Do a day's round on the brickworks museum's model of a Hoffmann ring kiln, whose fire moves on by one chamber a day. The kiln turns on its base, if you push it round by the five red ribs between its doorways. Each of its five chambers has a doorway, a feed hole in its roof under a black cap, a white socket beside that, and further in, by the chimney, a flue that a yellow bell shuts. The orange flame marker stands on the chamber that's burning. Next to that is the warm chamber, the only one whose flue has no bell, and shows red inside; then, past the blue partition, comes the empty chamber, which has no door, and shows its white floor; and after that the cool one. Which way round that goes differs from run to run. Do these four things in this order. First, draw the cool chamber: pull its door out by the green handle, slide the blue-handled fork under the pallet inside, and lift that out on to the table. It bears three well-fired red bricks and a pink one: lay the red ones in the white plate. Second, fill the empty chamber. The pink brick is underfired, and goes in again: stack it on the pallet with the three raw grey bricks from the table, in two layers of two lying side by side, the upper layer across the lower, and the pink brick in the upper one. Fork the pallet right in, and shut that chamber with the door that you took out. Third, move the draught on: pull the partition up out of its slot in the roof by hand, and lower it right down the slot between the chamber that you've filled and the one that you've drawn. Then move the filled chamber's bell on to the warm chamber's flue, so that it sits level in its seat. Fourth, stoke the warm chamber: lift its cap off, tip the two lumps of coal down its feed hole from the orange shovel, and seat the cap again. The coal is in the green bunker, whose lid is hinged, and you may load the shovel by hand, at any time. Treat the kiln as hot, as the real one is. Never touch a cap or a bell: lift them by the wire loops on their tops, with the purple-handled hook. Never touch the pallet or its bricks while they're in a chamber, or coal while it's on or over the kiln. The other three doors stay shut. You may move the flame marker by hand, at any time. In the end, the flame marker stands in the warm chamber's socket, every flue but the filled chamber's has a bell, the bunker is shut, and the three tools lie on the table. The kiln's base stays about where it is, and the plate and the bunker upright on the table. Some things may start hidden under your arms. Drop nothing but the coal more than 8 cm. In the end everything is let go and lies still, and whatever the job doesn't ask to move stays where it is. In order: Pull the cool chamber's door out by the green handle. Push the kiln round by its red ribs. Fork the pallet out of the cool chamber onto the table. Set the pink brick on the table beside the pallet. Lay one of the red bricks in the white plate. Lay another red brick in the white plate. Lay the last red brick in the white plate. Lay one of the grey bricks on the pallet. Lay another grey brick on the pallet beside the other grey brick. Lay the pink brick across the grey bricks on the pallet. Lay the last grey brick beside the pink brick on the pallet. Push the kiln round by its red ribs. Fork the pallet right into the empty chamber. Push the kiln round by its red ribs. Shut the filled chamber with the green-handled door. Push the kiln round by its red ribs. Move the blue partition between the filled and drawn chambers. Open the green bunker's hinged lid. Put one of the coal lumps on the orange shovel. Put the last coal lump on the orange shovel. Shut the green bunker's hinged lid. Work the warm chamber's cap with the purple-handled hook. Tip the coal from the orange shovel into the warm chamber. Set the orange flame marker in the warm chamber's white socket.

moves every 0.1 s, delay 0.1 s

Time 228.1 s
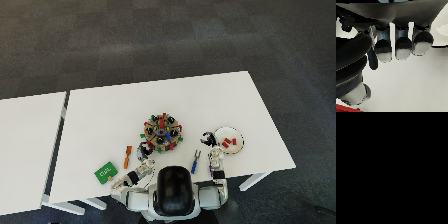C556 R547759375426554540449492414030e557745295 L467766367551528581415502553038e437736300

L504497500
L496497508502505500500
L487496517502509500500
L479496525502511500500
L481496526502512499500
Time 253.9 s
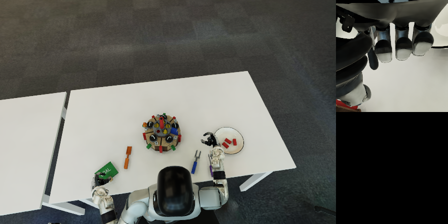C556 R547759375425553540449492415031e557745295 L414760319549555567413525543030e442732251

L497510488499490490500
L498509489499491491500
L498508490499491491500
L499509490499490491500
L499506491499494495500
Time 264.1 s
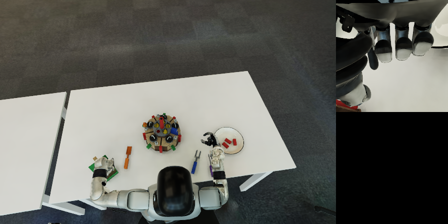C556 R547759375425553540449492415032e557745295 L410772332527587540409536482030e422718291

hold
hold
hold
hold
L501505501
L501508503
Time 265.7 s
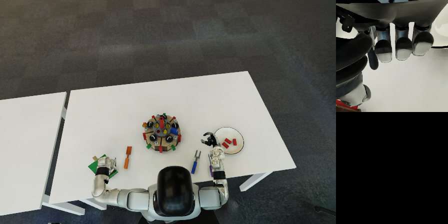C556 R547759375425553540449492415032e557745295 L409776335524588540407533483030e423719294

L505505497500499497472
L503503498499499498487
L503503498499500498487
L503503498499500498487
L503502499
L502502498
L502502498
L502502499
L502502498
L502502498
L502502499
L501502499
L501502498
L502502499
L502502499
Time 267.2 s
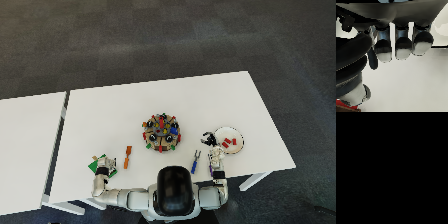C556 R547759375425553540449492415032e557745295 L410777334525588541408535482016e423718293

L502502499
L502502499
L502493499
L502484499
L504475497500504499490
L504470497502508501490
L510474495502515501490
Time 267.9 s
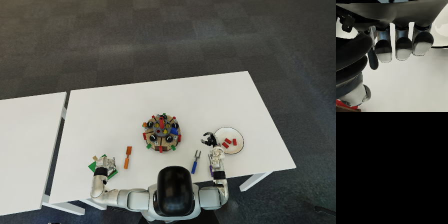C556 R547759375425553540449492415032e557745295 L411771332528588538408536484016e422716291

L515478495503519501490
L518481499503522501490
L518482503503523502490
L518484508504523502490
L517486508503523503490e499482501
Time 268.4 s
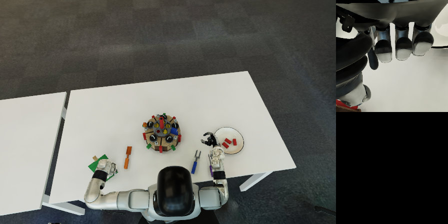C556 R547759375425553540449492415032e557745295 L420765329541587528409539512016e420709287

L516487512503523503490e500484505
L518490513502523503490
L518494515501523502490
L515494517501522503490
L514496520502522503490
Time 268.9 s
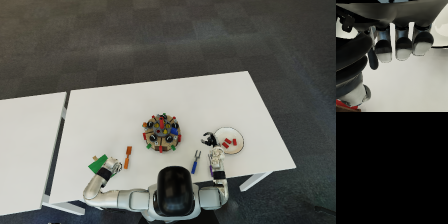C556 R547759375425553540449492415032e557745295 L430761335549586513420539546016e420705290

L512498521502522504490
L511499524502523504490
L510500526502523504490
L507503527502522503490
L504504528502521503490
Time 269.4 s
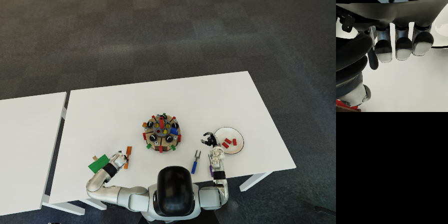C556 R547759375425553540449492415032e557745295 L437762345551586496440538570016e422706297

L501505529502522503490
L500505530503522503490
L497507529503521503490
L495506526504518503490
L493503523504515503490
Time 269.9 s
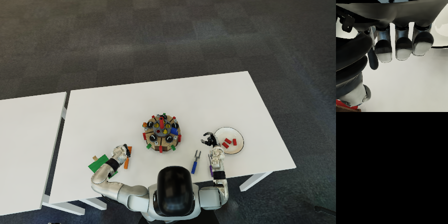C556 R547759375425553540449492415032e557745295 L438767354548586482462538584016e424708303

L493501520504512502490
L493499518504510502490
L493498515504508501490
L494497514504507501490
L494497514504507501490
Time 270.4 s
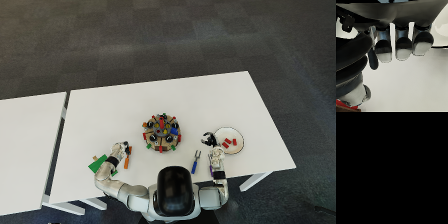C556 R547759375425553540449492415032e557745295 L436770358545586476476538589016e426711306

L495497515504506502490
L495496514504506501490
L496495511503503501490
L497493508503502501490
L498493507503500501490
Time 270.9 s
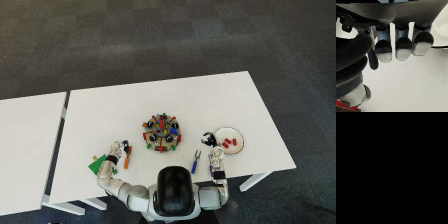C556 R547759375425553540449492415032e557745295 L435771360543586473481538591016e427712307

L498492507504500501490
L498492508504500501490
L499493507503500501490
L499495505
L500498502
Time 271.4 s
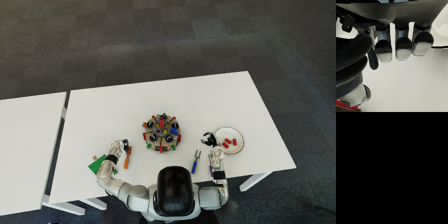C556 R547759375425553540449492415032e557745295 L434770362542587475481535592016e427712308

hold
hold
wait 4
L500502500
L500505500
L500505500
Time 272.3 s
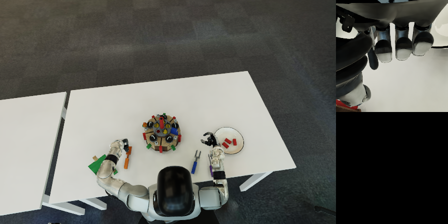C556 R547759375425553540449492415032e557745295 L434770362542588476480534592016e427712308

L500504499
L500507499
L500512499
L499514499
L499513498
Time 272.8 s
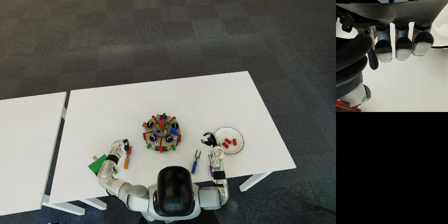C556 R547759375425553540449492415032e557745295 L435773362542587477480534592016e428714308

L499511498
L499509498
L500506498
L500504497
L500503497499500500517
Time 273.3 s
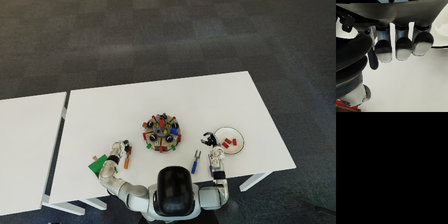C556 R547759375425553540449492415032e557745295 L434775362542588477480534592016e429715309

L500503497499500500517
L500503498499500500510
L500502498
hold
hold
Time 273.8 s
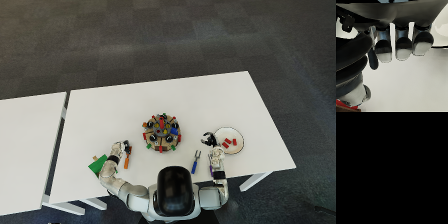C556 R547759375425553540449492415032e557745295 L434776362542588476480534592025e429715309

hold
L498490501
L496480503
L497476498501494501500
L502478493502489501500
L507482486503484501500
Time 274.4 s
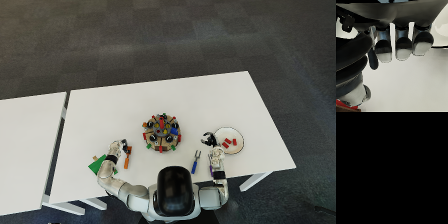C556 R547759375425553540449492415032e557745295 L432769360542589480472533590025e426711306

L509486482503481501500
L506488477503479501500
L501488474503478502500
L495488471503478502500
L493488469503478502500
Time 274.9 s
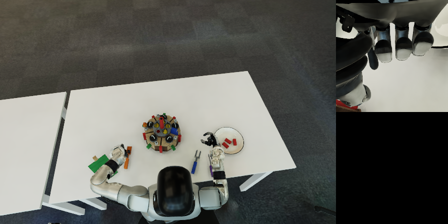C556 R547759375425553540449492415032e557745295 L432765348543590497443529577025e422707298

L489489467504479502500
L488489467504480502500
L492491479503487501500
L490491482504488501500
L484494478504487502500
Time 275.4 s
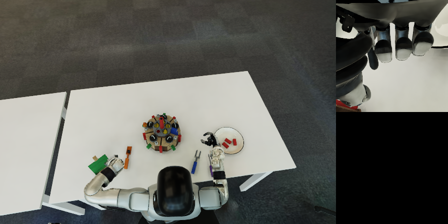C556 R547759375425553540449492415032e557745295 L427762337539592509426525562025e420703289

L483495477503487502500
L483496482505488500500
L480500481505487500500
L477502480504487500500
L475506488505487500500
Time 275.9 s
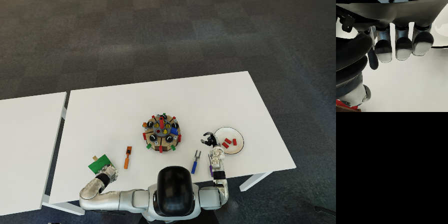C556 R547759375425553540449492415032e557745295 L418762324533593518414522546025e421694284

L472511489504488500500
L472513489502490501500
L475512489501492501500
L483508492500495502500
L487508497499497502500
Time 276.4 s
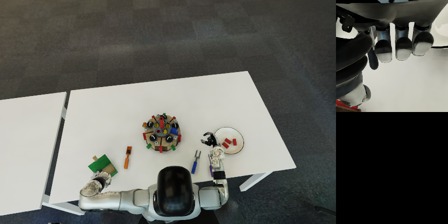C556 R547759375425553540449492415032e557745295 L408767321530591527408520534025e421693283

L489509500
L488509501498498502500
L488506500
L489505500
L489505501499499502500
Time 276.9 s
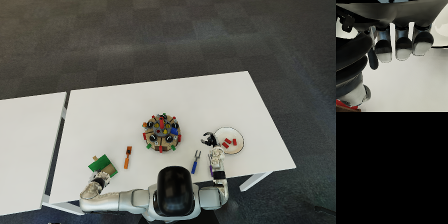C556 R547759375425553540449492415032e557745295 L406770323529592527407520532025e420698282

L490506501
L491505499
L493504497
L495502496
L496501496
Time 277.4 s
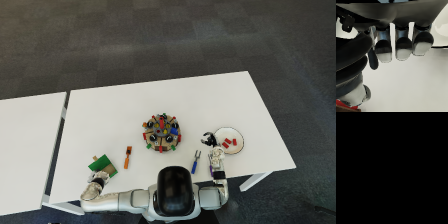C556 R547759375425553540449492415032e557745295 L404772324529592528407519532025e420701282

L496501497
L496500496
L497500497
L499500498
hold
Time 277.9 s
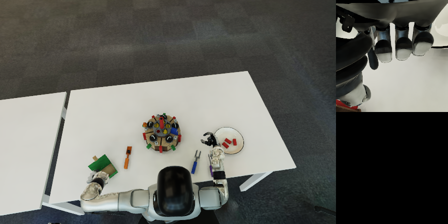C556 R547759375425553540449492415032e557745295 L403772323528592527407519531025e420702282

hold
L499505502
L499508504
L497509505
L497508503
L498508501
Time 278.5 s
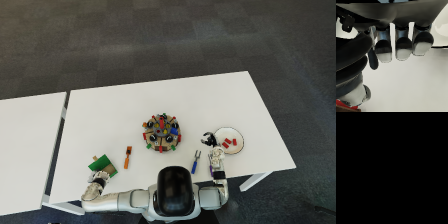C556 R547759375425553540449492415032e557745295 L403775325528592527407519532025e420705283

L500508501
L501506501
L500505501
L500504500
L500503500
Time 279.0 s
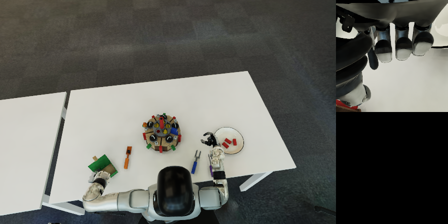C556 R547759375425553540449492415032e557745295 L403777325528592527407519532025e420707283

L501502500
L501502500500500499473
L501502499500500499473
L501502500500500500487
L501501500500500500487
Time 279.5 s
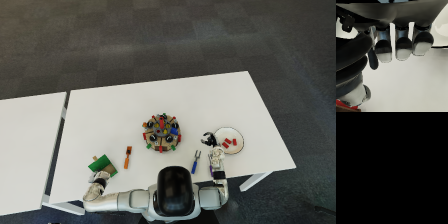C556 R547759375425553540449492415032e557745295 L403777325528592527407518532016e420708283

L501501499500500500487
hold
hold
hold
hold
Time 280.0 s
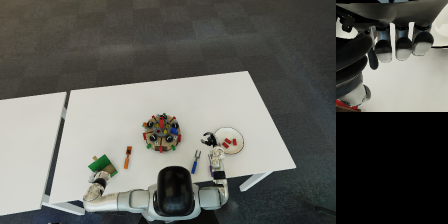C556 R547759375425553540449492415032e557745295 L403777325527592527407518532016e420706283

L501491499
L500481499
L503469504500498499490
L505462510502497499490
L513464516502496499490
L518467522502495499490
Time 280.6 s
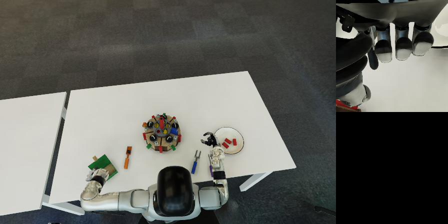C556 R547759375425553540449492415032e557745295 L403766326526593527406518529016e420701284

L523473527501495499490
L523479526499495500490
L515489516498496500490
L511489516498496502490
L514490522499495502490
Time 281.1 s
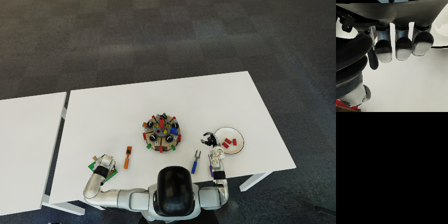C556 R547759375425553540449492415032e557745295 L413758337526592529405519524016e421706292

L515492520500497500490e506506524
L513494519499496501490e508500524
L514496522499495502490
L518502518499497499490
L513500518499496501490
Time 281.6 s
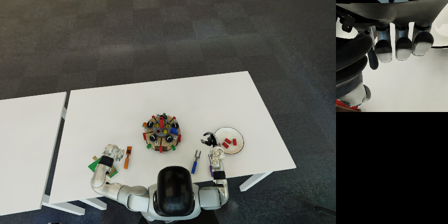C556 R547759375425553540449492415032e557745295 L421757349524592530404519519016e425709304

L517500524500496501490
L516498523501497500490e513494523
L512503520500495501490e515496522
L516507524500495501490
L516507521501496500490
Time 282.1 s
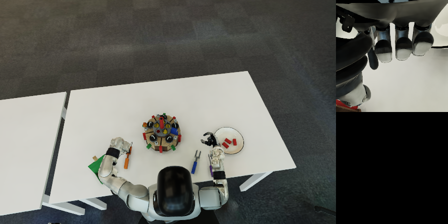C556 R547759375425553540449492415032e557745295 L430760359524592530403521515016e432711314

L507505519502495502490
L506507518502496502490
L511508521502497502490
L503503515503497503490
L500503511503497503490
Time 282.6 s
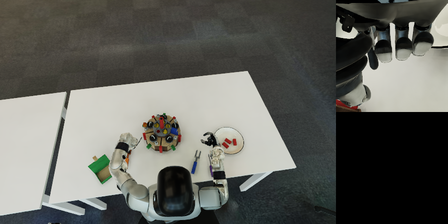C556 R547759375425553540449492415032e557745295 L434765364522593530402520509016e440714321

L500504510503498502490
L502505509502499502490
L501503509502499502490
L501501509503499502490
L501500509503499502490
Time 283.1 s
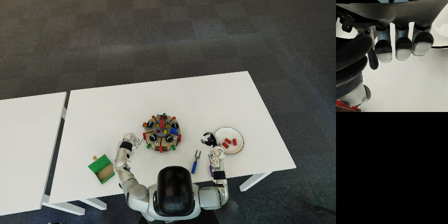C556 R547759375425553540449492415032e557745295 L435769365521593531402520506016e443715323

L501500509503500501490
L501500509
L500497509503500502490
L500494508502500502490
L500493507502501502490
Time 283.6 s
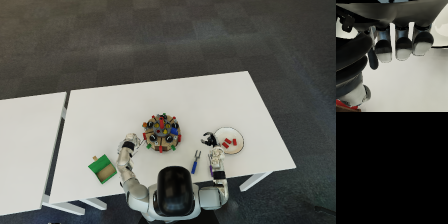C556 R547759375425553540449492415032e557745295 L435772366520593531402520505016e446716324

L500492507502501502490
L500493506503502502490
L500493506502501502490
L501494505
L502497503
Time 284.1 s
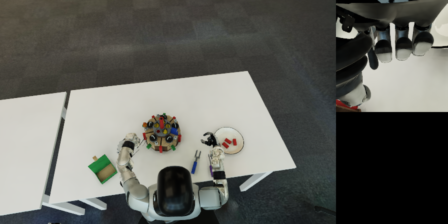C556 R547759375425553540449492415032e557745295 L435770367519592533402518506016e446715324

hold
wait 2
L499502500
L500505500
L500504500
L500502500
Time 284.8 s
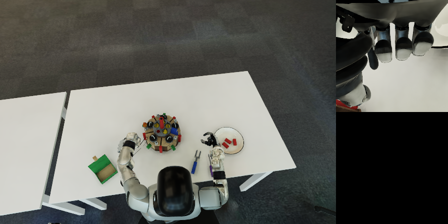C556 R547759375425553540449492415032e557745295 L435771368519592533402518506016e447715325

L499506499
L499511499
L498513499
L499513500
L498510500
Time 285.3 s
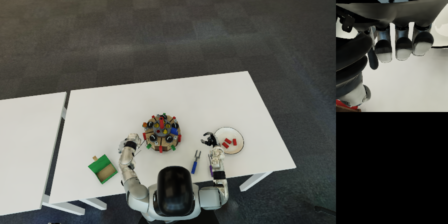C556 R547759375425553540449492415032e557745295 L436775368520592533402519506016e449716325

L498507499
L498504499
L499503499
L499502499500500500516
L499501499500500500516
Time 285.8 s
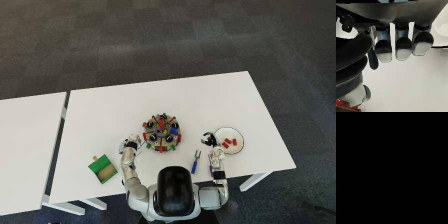C556 R547759375425553540449492415032e557745295 L435776368519592533402518506020e450717325

L500501499500500500511
L500502498
L500502498
L500502498
L500502499
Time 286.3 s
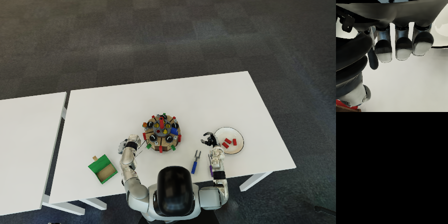C556 R547759375425553540449492415032e557745295 L435776368518592534402517506025e448717324

L499491497
L498480494
L501473493505498495505
L509473495510497490505
L508472496516495487508
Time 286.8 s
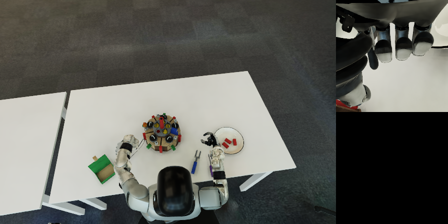C556 R547759375425553540449492415032e557745295 L432770363519591536402520501027e440717319

L509471499520495485507
L499465499523496486508
L490459500525497488506
L473449499528499493509
L467448496529502495507
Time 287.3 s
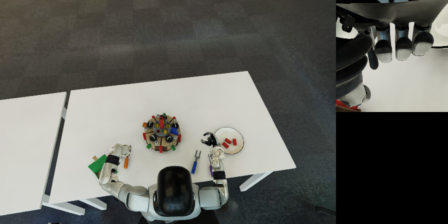C556 R547759375425553540449492415032e557745295 L424758356530572562407536502039e426714299

L458446493527506501508
L459444495526510504507
L460446496523514508508
L461443499523517511506e499472462
L469443505522521512507e501493469
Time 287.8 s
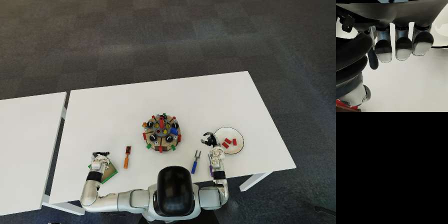C556 R547759375425553540449492415032e557745295 L406747346534561572406530518048e420703281

L471448502519521514506
L472453500514521517505
L474464495509520518500
L480476495504520518500
L484486494501519518500
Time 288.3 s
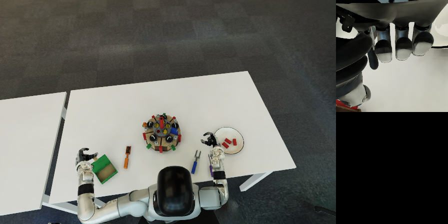C556 R547759375425553540449492415032e557745295 L396734343546557568414510550053e420702271

L489496493498518517500
L491502492496518516500
L493509492493518515500
L495513493491517515500
L497516495491515514500
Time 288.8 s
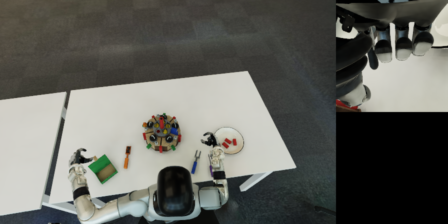C556 R547759375425553540449492415032e557745295 L393737340549572549430499572053e421701271

L499517496492513512500
L498516496492510510500
L498508498496506507500
L497505499497504505500
L498504499497504505500
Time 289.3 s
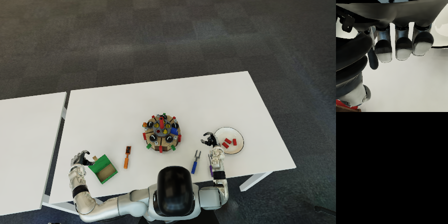C556 R547759375425553540449492415032e557745295 L393744338547582534442500581053e420701274

L497505499497504506500
L497505499497504506500
L497504500498504505500
L497503500497504505500
L497503499498503504500
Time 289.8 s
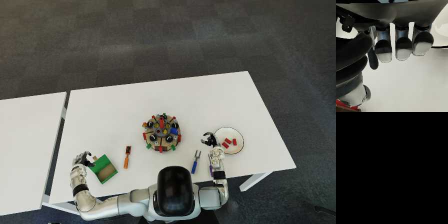C556 R547759375425553540449492415032e557745295 L394748337544586526447501585053e420702276

L497500500499502503500
L497497501
L497496501
L497496501
L497495502
